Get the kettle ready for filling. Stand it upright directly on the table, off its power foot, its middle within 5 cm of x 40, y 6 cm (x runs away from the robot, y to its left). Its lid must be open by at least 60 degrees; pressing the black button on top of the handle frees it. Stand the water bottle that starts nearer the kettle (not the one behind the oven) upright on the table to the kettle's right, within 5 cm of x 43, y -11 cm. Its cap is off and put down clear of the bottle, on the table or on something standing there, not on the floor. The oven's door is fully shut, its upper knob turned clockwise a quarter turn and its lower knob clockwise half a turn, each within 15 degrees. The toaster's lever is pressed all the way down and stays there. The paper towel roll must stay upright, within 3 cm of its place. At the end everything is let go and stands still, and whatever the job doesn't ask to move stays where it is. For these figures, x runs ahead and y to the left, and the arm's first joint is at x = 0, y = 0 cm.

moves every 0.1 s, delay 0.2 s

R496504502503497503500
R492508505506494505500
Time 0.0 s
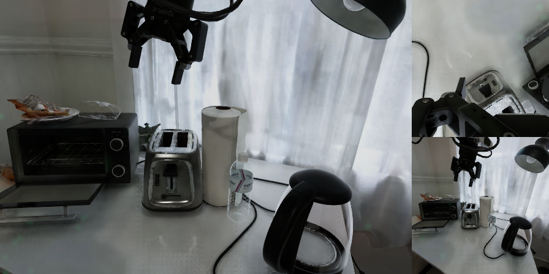C519 R476513359475597503413476542087e426439258

R481518511514486512495
R473527517521480517495
R466538521529477521491
R462545523533476522495
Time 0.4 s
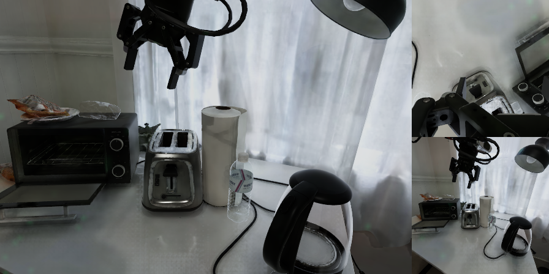C519 R471517361465593509411464529082e426439258

R458552523537479520490
R457556523540482517494
R456561522540489512489
R456564520539494508494
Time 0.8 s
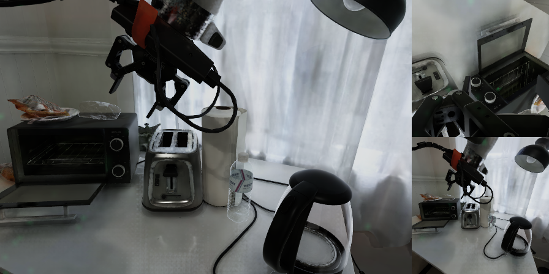C519 R459531368440575528420440491071e429439261

R458567516535501501489
R461570513531505495494
R464572509524508489489
R466573506518510484494
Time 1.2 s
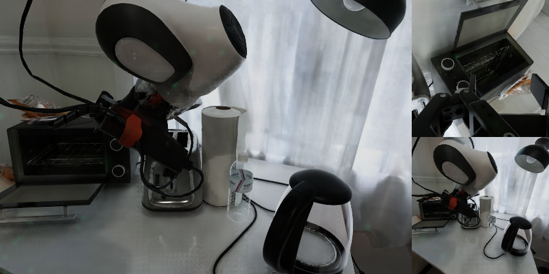C519 R446551374435555552425443466059e431440267

R469574504510510479490
R471575502504510476495
R476567500499507476493
R481560499497505478500
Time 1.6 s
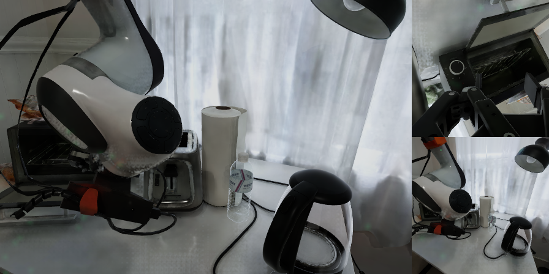C519 R436573376451555568413461469048e430441276

R489544499496503483500
R495531501497503487500
R502517504498502491500
R504507506499501494500
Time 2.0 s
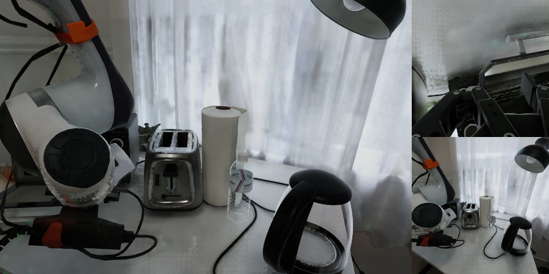C519 R429588375465565568406476474044e427443286

R505502506500500496500
R504500505500500497500
R504500504500500497500
R503500504500500497500
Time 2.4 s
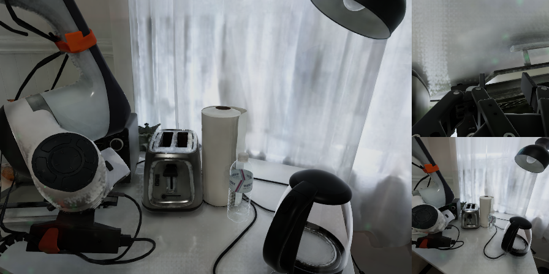C519 R429590375467566567406478475044e426443289

R503500504500500497500
R503500504
R503500504
R503500504
R502500503
R501501502
hold
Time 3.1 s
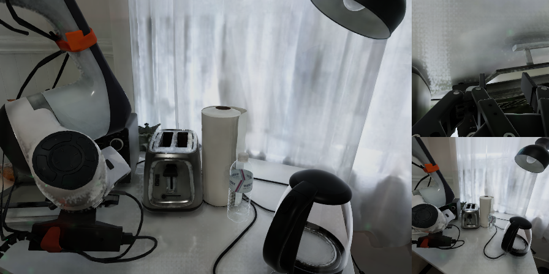C519 R430590376468567568405480475044e426444289

hold
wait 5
R498504501500500500491
R498508502500500500491
R495518504500500500474
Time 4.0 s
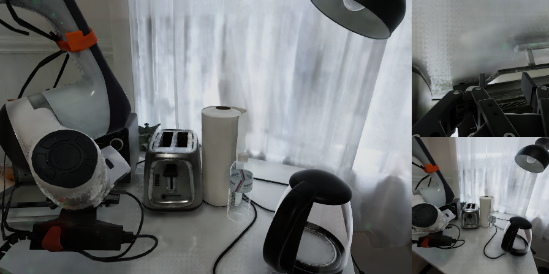C519 R430590376469567567405481475043e426444290

R493527506500499500481
R491533510500499501467
R489535513501499501476
R489530520501499501486
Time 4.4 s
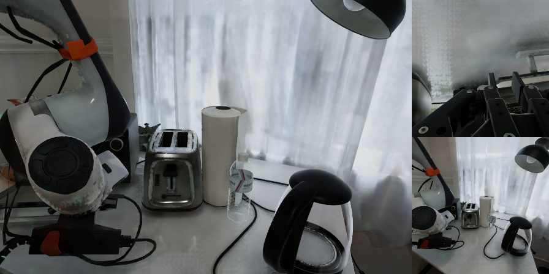C519 R429595377470568567405482475014e425446295

R488524525501499501495
R488515529
R487510531
R491487527504502503500
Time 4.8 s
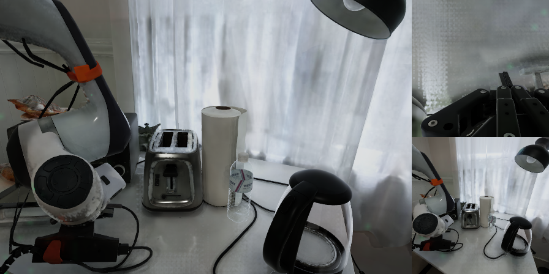C519 R425603382469568566405482475000e424451304

R494466523505504504500
R497449522507506504500
R498434528509508505500
R496423539511509506500
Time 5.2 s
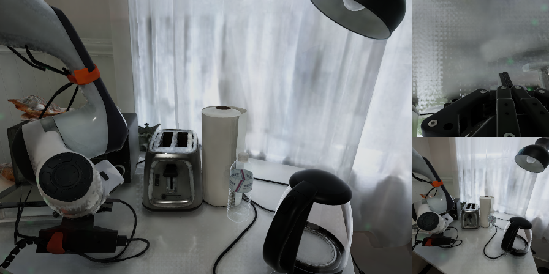C519 R423602388470568567405482476000e422452306

R495419545513509507500
R494424552513509507500
R494432556512508506500
R494444557511508505500
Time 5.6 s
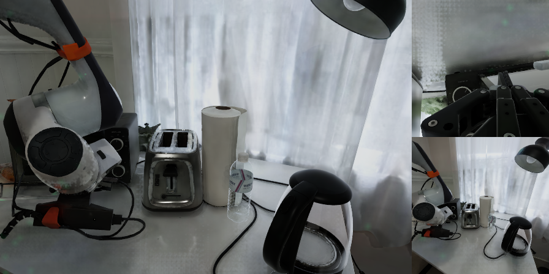C519 R422586398474561575404481482000e422448299

R494453558510507505500
R495463556510507505500
R496472553509506504500
R497482547507506503500
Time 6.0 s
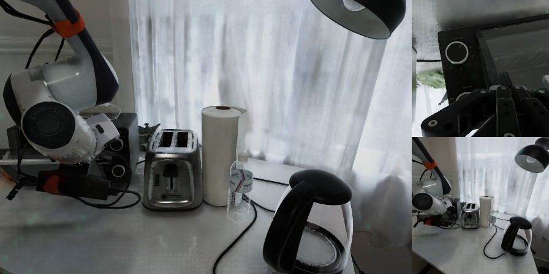C519 R420573412477553582403479487000e421447297

R499489541506505502500
R500494534505504501500
R501496529504502500500e489510516
R502498524e489508514
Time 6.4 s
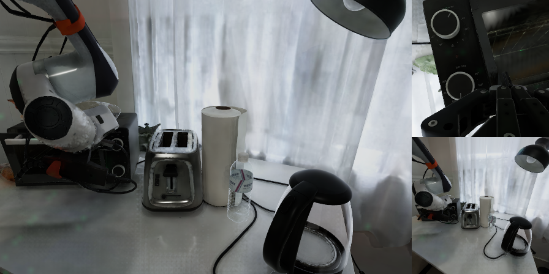C519 R418569423481547586403477491000e419449301

R502498521
R503498519
R505498518
R506498517
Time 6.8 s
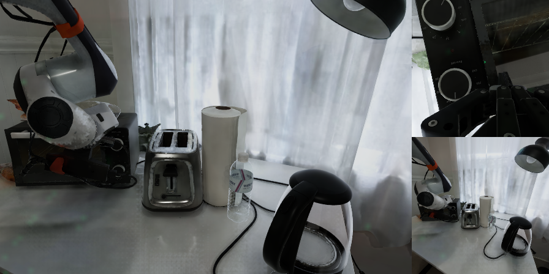C519 R417569428481546587403478491000e417451304

R506498516
R506498512
R507497510
R507497510
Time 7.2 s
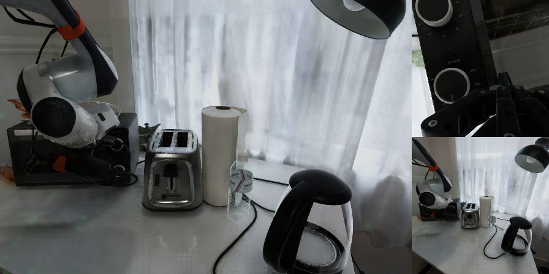C519 R417570430481546587403478491000e416452306

R507497510
R507497510
R507497510
R507497510
R507497510
R507497505
R508497499
R510497485
R512497471
R520497469507503504522
R527494472514504507522
R535492480521505510540
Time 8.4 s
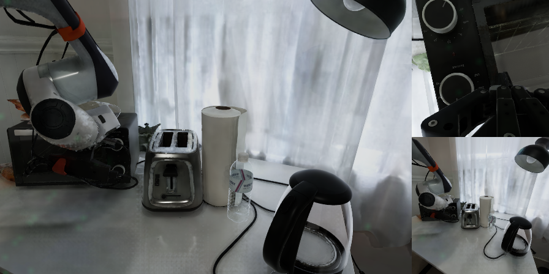C519 R419572426482545587403477492007e417451305

R542493485524506511538
R538495494521506509540
R531498502517505507532
R516499513511503504522
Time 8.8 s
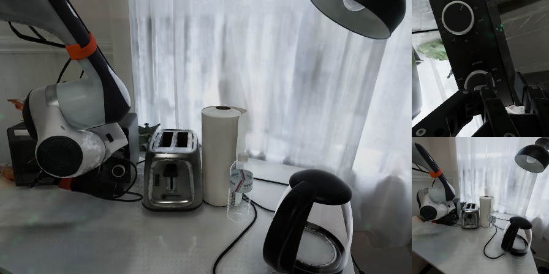C519 R428571424483527595405469492038e419452306

R506499521507501503513
R502498523505500502505
R500497523504500502500
R501497515503500502500
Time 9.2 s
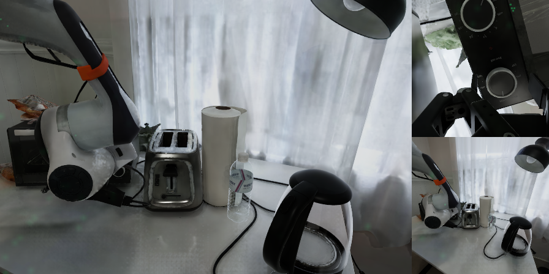C519 R431572427485520597406468493061e420455311

R502498509502500502500
R504498504502500502467
R504497502502500502467
R504496501502500502470
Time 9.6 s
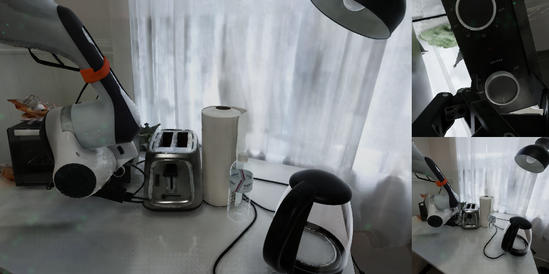C519 R430573431485519597406468492058e419457313

R504495501502500502480
R504495501502500502489
R503495501502500502491
R503495501502500502491
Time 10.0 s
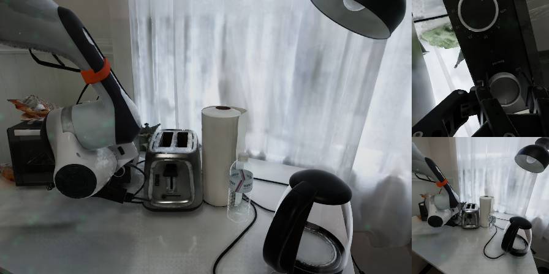C519 R430573431486519597406468492037e419457313

R503495501502500502491
R503495501502500502490
R503495501502500502490
R503495501502500502490
R503495501
R503495501
R503495501
R503495501
R503495501
R503495501500502514490
R503495501498504526490
R503495501495508544490
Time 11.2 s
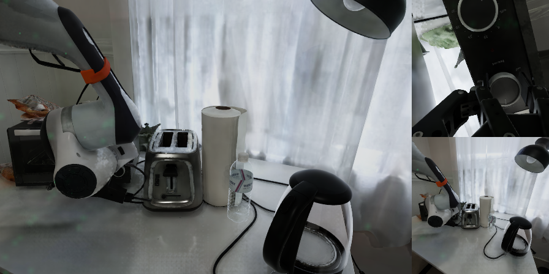C519 R430573431485519597407465493037e420457313

R503495501493510558490
R504495501491512567490
R505496501490513571490
R506497501489513572490
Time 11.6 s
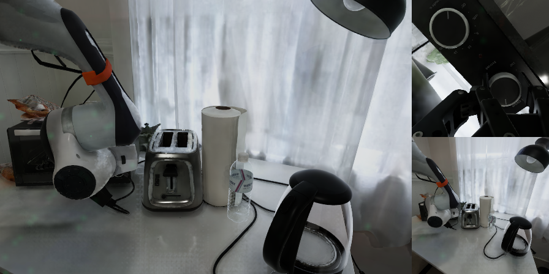C519 R429573431485518597436423504037e422457313

R506498501489513573490
R507499501490511564490
R507500500491509554490e520499496
R507501500493506535490e517499497
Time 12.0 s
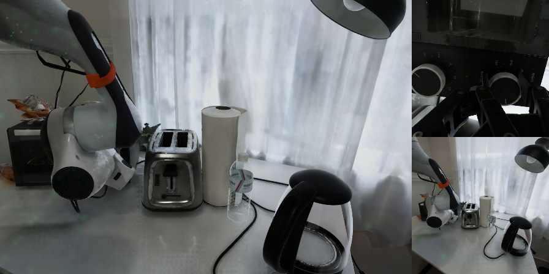C519 R429572431485516598505402517037e426457313

R507502500495503519490
R507502500496501509524
R507503500497500505524
R507503500497500503523
